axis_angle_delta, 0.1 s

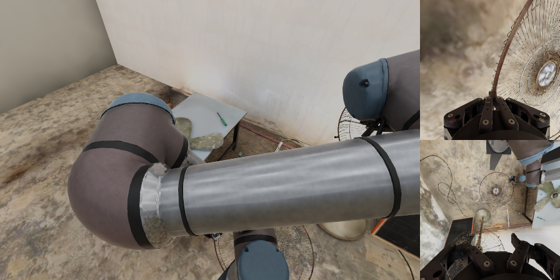R 368 -360 1234, 45 1 -89, 0 100 1, 88. L 194 16 107, -2 -36 -93, 70 -67 24, 5. Camera -160 -294 1580, 48 50 -72, 72 -70 0

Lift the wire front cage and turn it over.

left position: 3.8 0.6 7.2; rotation: 0.64 0.65 -0.42 8.9; gripper: 0.0
